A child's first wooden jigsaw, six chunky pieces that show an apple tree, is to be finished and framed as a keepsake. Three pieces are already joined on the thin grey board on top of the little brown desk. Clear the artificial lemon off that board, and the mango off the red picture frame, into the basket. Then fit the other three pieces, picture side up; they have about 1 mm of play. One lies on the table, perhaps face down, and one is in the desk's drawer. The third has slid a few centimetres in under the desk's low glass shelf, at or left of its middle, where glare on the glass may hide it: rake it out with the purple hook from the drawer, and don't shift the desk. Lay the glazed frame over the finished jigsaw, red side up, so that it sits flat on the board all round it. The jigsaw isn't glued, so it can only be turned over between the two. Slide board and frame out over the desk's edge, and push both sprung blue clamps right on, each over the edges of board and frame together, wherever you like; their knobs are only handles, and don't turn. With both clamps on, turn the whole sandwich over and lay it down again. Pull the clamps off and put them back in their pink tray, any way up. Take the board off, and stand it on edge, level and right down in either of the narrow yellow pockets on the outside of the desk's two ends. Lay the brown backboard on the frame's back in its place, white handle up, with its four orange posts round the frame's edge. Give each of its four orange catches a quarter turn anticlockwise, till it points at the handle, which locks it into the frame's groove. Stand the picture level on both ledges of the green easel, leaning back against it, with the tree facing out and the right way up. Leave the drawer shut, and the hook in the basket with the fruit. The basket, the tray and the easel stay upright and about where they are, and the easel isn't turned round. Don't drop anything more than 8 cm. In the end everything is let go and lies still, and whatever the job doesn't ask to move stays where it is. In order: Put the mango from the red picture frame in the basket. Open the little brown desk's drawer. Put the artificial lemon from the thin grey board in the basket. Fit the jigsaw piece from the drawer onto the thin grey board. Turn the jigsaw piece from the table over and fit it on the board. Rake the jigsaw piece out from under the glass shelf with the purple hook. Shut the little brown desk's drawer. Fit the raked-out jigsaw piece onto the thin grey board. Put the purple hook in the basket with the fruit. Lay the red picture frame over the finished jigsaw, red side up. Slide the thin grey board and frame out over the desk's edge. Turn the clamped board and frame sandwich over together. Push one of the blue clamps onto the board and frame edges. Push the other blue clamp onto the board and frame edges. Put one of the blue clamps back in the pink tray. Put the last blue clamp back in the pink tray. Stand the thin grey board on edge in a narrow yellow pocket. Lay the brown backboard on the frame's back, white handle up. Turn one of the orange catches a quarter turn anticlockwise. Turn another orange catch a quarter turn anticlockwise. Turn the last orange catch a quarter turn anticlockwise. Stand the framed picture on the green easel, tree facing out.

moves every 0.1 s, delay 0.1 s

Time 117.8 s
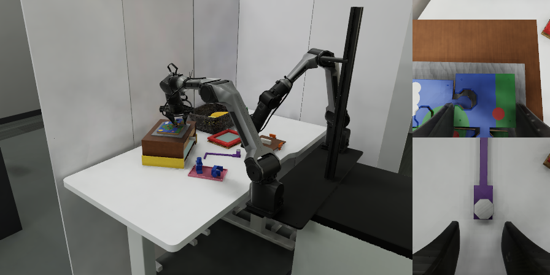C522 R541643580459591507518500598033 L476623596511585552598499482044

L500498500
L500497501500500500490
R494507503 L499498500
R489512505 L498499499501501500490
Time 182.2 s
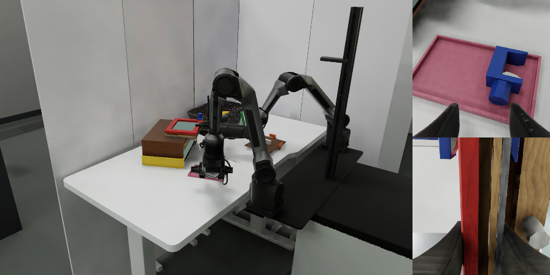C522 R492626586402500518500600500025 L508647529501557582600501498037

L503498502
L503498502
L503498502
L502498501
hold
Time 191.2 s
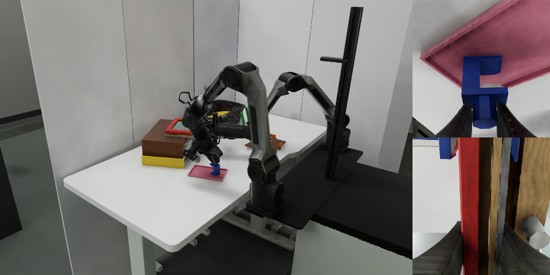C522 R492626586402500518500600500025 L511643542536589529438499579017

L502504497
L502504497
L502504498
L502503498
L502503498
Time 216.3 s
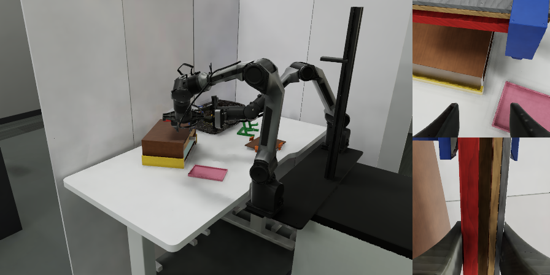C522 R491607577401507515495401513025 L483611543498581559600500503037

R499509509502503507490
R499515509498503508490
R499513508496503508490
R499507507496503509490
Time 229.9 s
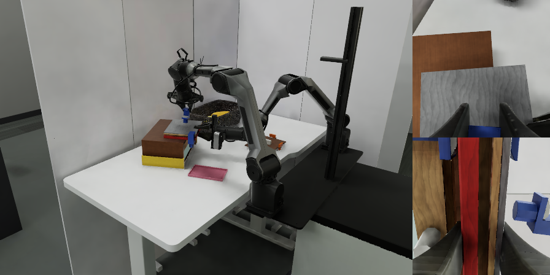C522 R490626579401499517501400500025 L484607587510583555597504476021

L491496466501498500490
L491496459
L500494458502495499490
L512494460502493499490
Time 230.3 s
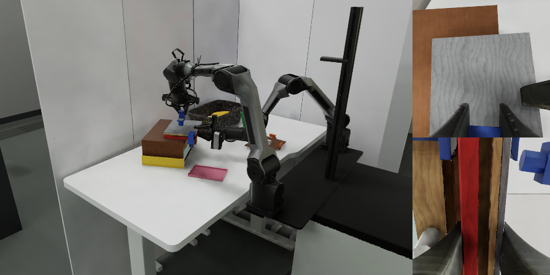C522 R490626579401499517501400500026 L480605576509583555598504479021

L521494462502491498490
L515494476503493499490
L515498477503491499490
L518502475503490499490
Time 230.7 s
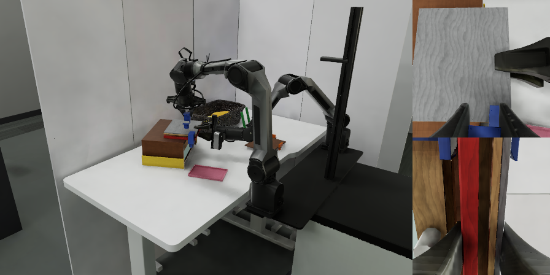C522 R490626579401499517501400500026 L486604564507583556599503485021

L523505470503489499490
L516503478503491499490
L513513483503491499490
L513523485502489498490
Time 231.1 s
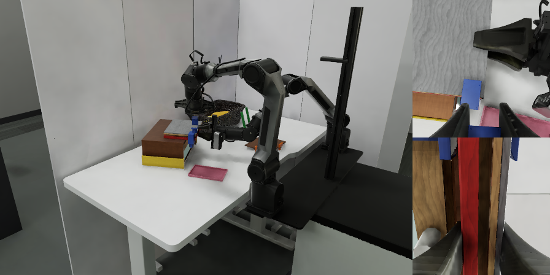C522 R490626579401499517501400500026 L494605556503582557600502493021

L515531483502488498490
L508536491501489498490
L501540500501491499490
L496542505500492500490
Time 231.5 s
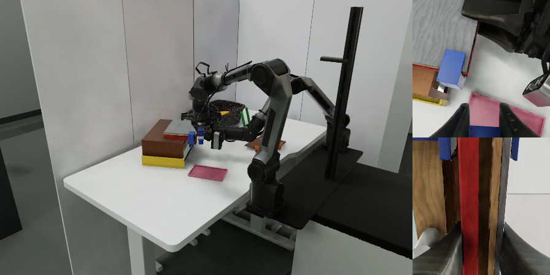C522 R490626579401499517501400500026 L498615551498582557600500503021

L495533505500494500490
L496534503499495500490
L496537501498495500490
L496540500497495500490
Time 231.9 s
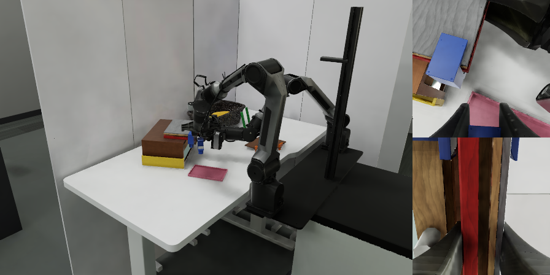C522 R490626579401499517501400500026 L497626552495583556600499510021

L496534499497496501490
L497528499498497501490
L498524498
L499523498
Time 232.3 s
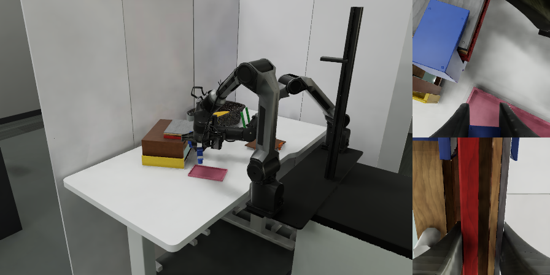C522 R490626579401499517501400500026 L496635552493584554599500513021

L500520498
L500517497
L500515497
L500512497
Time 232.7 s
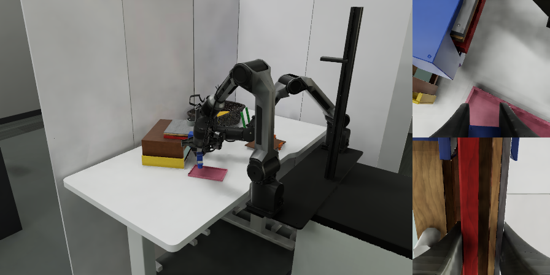C522 R490626579401499517501400500026 L496640553493584554599500514021

L500512497
L500513496
L501514496
L501512496
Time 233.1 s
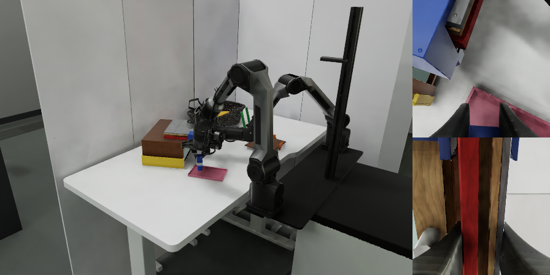C522 R490626579401499517501400500026 L496642553492584554599500514021

L501509496
L501507495
L501506495
L501506495
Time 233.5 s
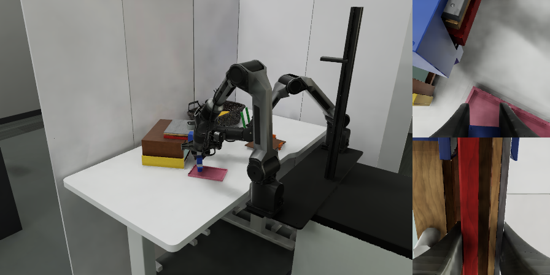C522 R490626579401499517501400500026 L496644553492584554599500514021

L501506496
L501505496
L500503498
L500502499
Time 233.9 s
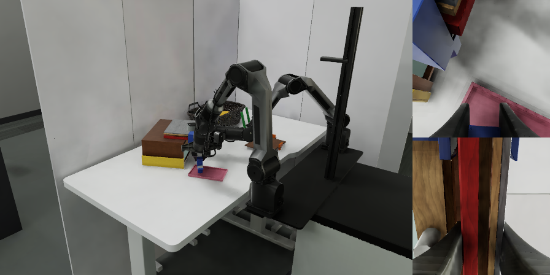C522 R490626579401499517501400500026 L496645552492584554599500514021

L500502499
L500501499
L500501499
hold
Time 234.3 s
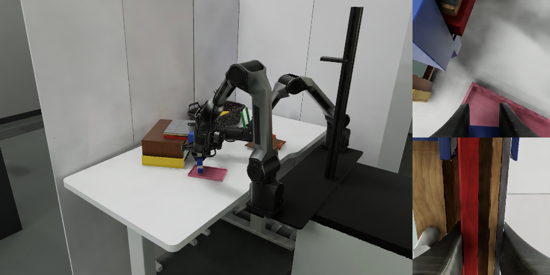C522 R490626579401499517501400500026 L496645552492584554599500514021

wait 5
L500501499499500500518
L500501499499500500518
L500500499499500500512
L501498502
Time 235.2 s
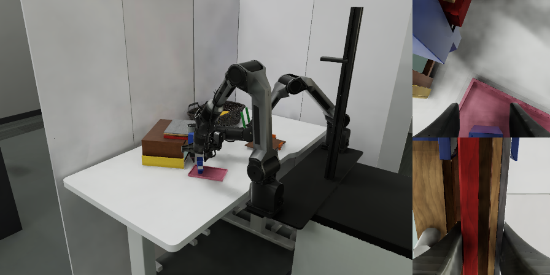C522 R490626579401499517501400500026 L496646551492585552599501514037

L500497502
L500497503
L501476503
L501456503
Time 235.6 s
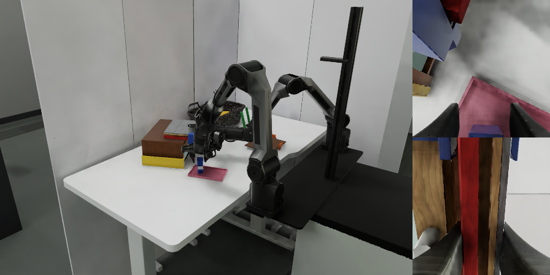C522 R490626579401499517501400500026 L496645551492585552599500515037

L501441502
L502437501
L498441506499504500500
L494445511499507501500
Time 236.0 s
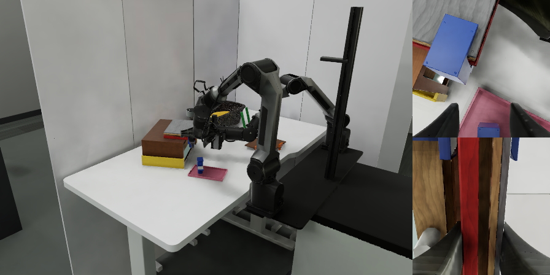C522 R490626579401499517501400500026 L495628552491584553599501515037

L492464513496511501500
L492481512494512500500
L494495509493511499500
L496501507493511499500
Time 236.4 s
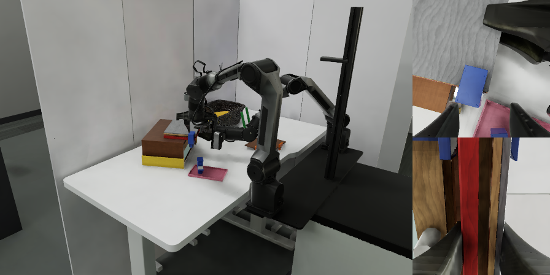C522 R490626579401499517501400500026 L493617556495586551600503506037

L498501505495508500500
L497500504494509500500
L495500504493511500500
L494499504491512499500
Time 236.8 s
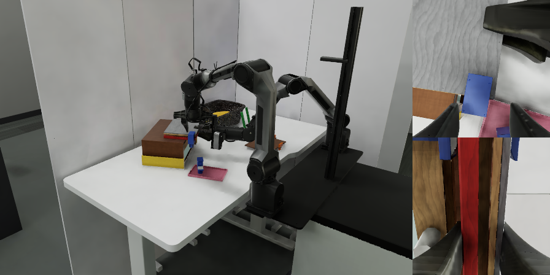C522 R490626579401499517501400500026 L490617559500589546600502496037

L496500502491511499500
L499500500494507499500
L501500499497505500500
L501499500499503500500
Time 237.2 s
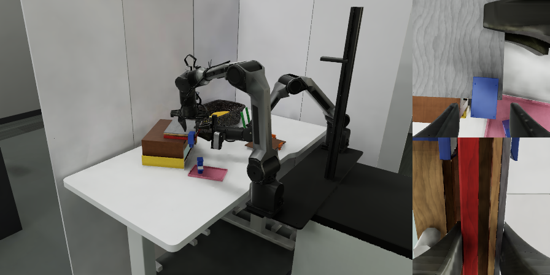C522 R490626579401499517501400500026 L489618559505592538599500488037

hold
hold
hold
hold
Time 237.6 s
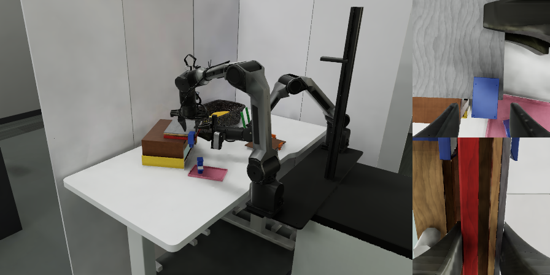C522 R490626579401499517501400500026 L489618559505592538599500487037

hold
hold
hold
L499508498500502500500
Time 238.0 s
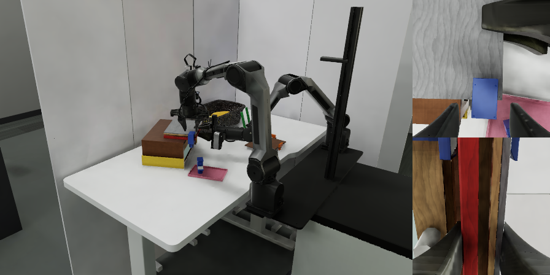C522 R490626579401499517501400500026 L489617560505592538599500485037

L498515497
L497519495500503500500
L496518496
L495513498
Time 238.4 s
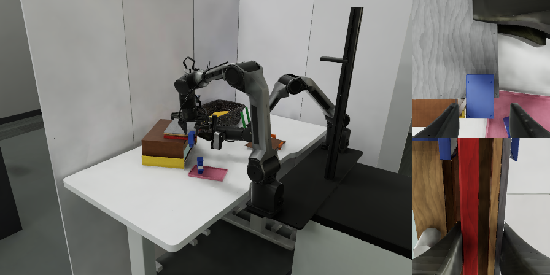C522 R490626579401499517501400500026 L489621558507593536598500480037

L496510500
L497510500
L498511500
L498511500
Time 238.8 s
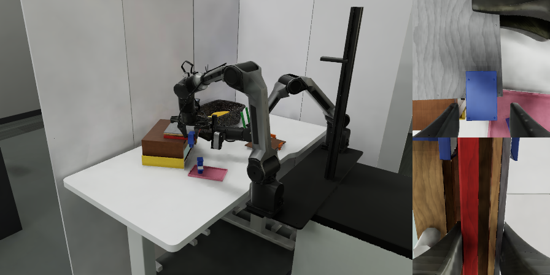C522 R490626579401499517501400500026 L489624558508593536598500479037

L497511500
L497508500
L497505500
L498503500
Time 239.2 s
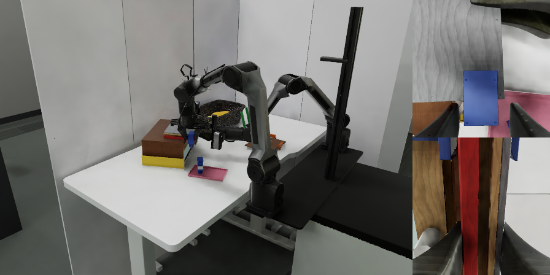C522 R490626579401499517501400500026 L489627558508593536598500479037

L498502500
L498501500
hold
hold
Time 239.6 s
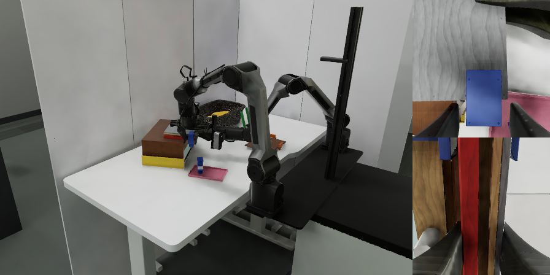C522 R490626579401499517501400500026 L488627558507593537598500481037

hold
hold
L500500500500501500473
L500500500500501500473
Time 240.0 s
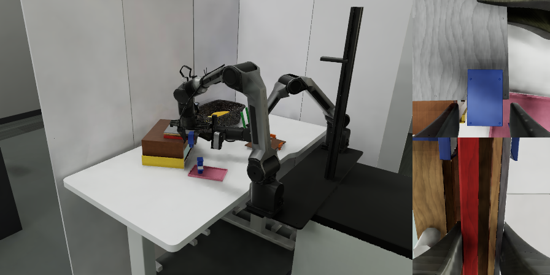C522 R490626579401499517501400500026 L488627558507592537598500481031

L500500500500501500485
L500500500500500500489
L500500500500500500489
L500500500500500500489
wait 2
L499500494
L498500488
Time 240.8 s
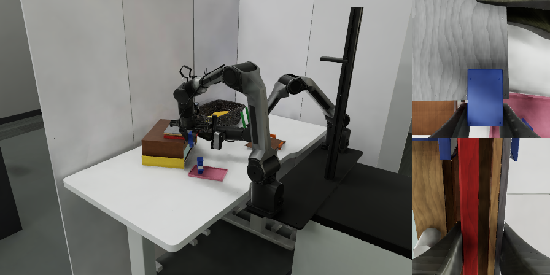C522 R490626579401499517501400500026 L488627558507592538598500481021

L497500482
L497500477
L498500481
L499500483
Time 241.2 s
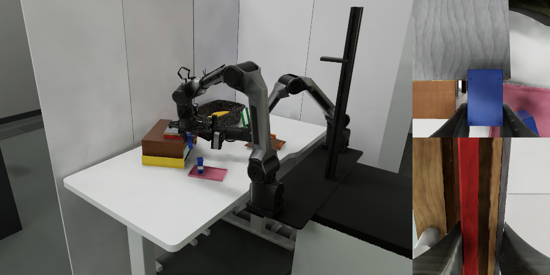C522 R490626579401499517501400500026 L487628554507592538598500481021

L500498486
L500497487
L501496492
L501496493
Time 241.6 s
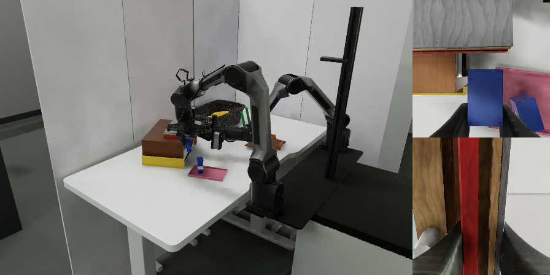C522 R490626579401499517501400500025 L486629549507592537598500481021

L501496493
L500496491
L501496491
L501496493
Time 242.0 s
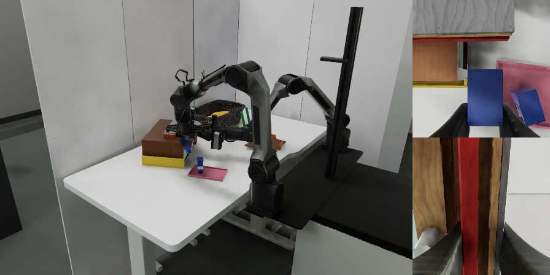C522 R490626579401499517501400500025 L486628547507592538598501482021

L503496496
L503496498
L504496499
L503496499
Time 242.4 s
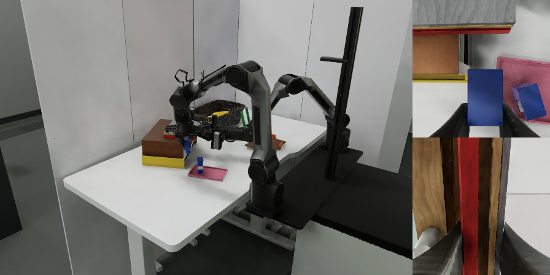C522 R490626579401499517501400500025 L485628546506592538598501482021

L503496499
L503497499
L502498499
hold
hold
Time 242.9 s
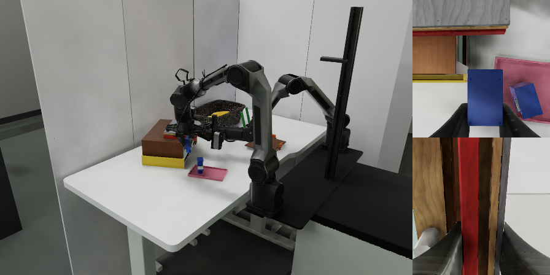C522 R490626579401499517501400500025 L486627546507592538598501481021

hold
hold
R499498500500500498521
R499496500500500497521
R500496500500500497518
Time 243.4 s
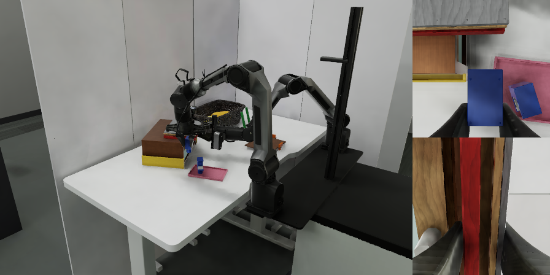C522 R491627579401500517500400500035 L486627546507592538598501481021

R501490501
R500488501 L515500499
R500487501500501503500 L530500497500499501490
R499487501500501504500 L539499497
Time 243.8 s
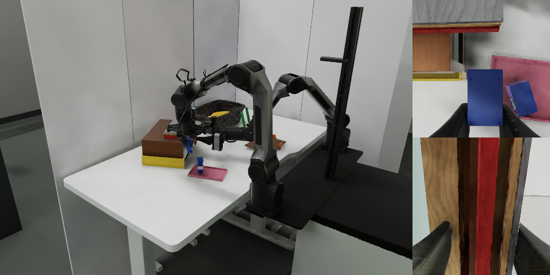C522 R491628579401504517496400499046 L489627545508592538598500481021

R507485500499501505500 L539504496501497502490
R516483498498501506500 L536509493502497502490
R521481497497502507500 L533512492501497502490
R522481495497501507500 L528520492
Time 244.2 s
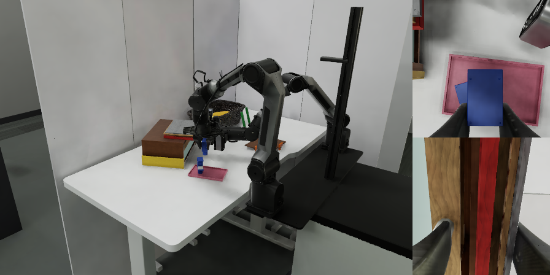C522 R494628579402504517496400498046 L503629542508592537598499481021

R522482495497501507500 L524526492500499501490
R520482496498500507500 L519529492
R513487504498492504500 L511532496
R506490511499485501500 L503534499
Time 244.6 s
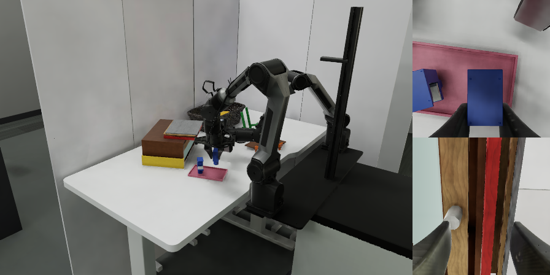C522 R501630578402505517495400499046 L512637537508593536598498483021

R501489515499479501500 L498530502500500502490
R499487517499477502500 L497524503
R497484514499476504500 L497513503
R495480512499475505500 L498508502
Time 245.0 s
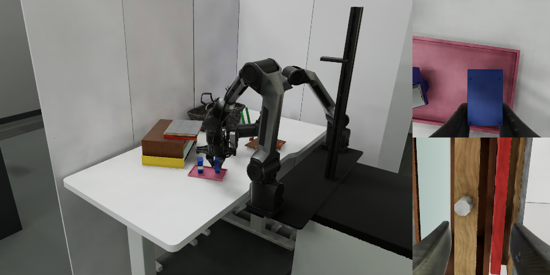C522 R503631584400509497491400499046 L513645537508593537599499483021

R496484511499476504500 L498504501
R496486509499479503500 L499504501
R497488507499482503500 L499504501
R498489502499488503500 L499504501
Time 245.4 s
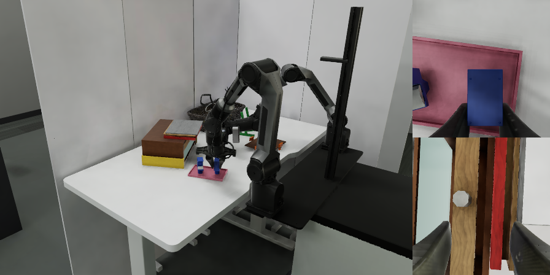C522 R503631588403509476491400498046 L513646537507592537599499483021

R498488502499489504500 L499503500
R499486502498489505500
R499483503498488506500
R499481504497487507500
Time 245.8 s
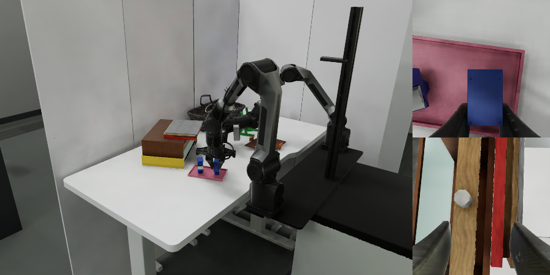C522 R503631590407509464491400497046 L513647537507593537599500483021

R499480502497489507500
R499483500498493506500
R499487498499496504500
R499488497499497504500
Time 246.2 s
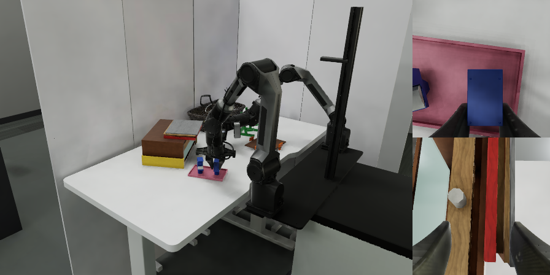C522 R503630591410507456493400498046 L513647537507593537599500483021

R499488498499498504500
R498487498499498504500
R498487498499498504500
R498487498499498504500
R498487498499498504500
R499489499499498503500
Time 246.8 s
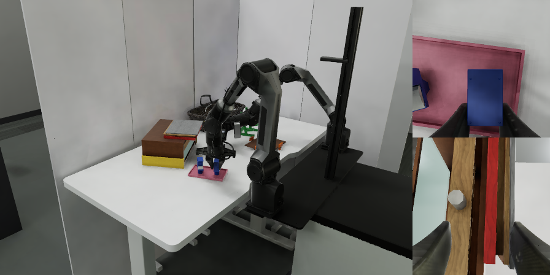C522 R503629591411507455493400497046 L513647537507593537598500483021

R499490499499499503500
R500493500
R500495501
R499496501
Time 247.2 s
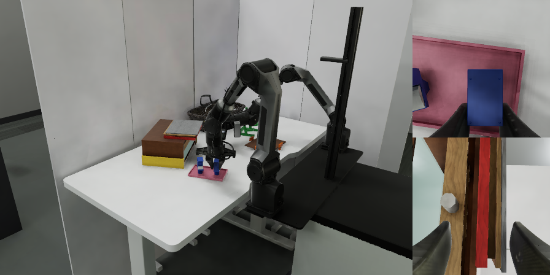C522 R503628590411505454495400498046 L513647537507593537598500483021

R499497501
R499498501
hold
hold
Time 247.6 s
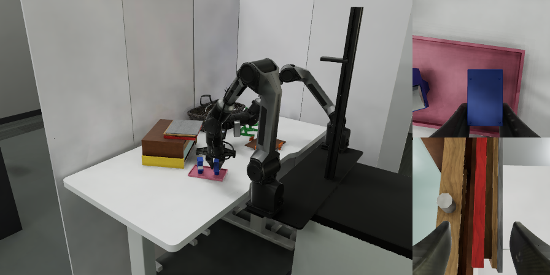C522 R503627590411504454496400498046 L513647537507593537598500483021

hold
R487499503 L500500500500500500518
R474498505500501499500 L500500500500500500518
R471500505 L500485500501499500512
R475509503500501496500 L499470500
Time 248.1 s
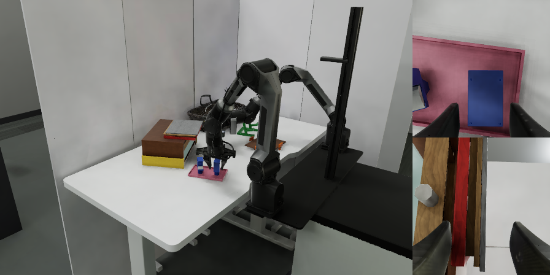C522 R498623592411501455499400498046 L513647537506593537599500483037

R481512500500500496500 L499464500
R486514499500500497500 L496459500506494501500
R488516499500499497500 L494457500510489501500
R493519497 L490455502515485502500
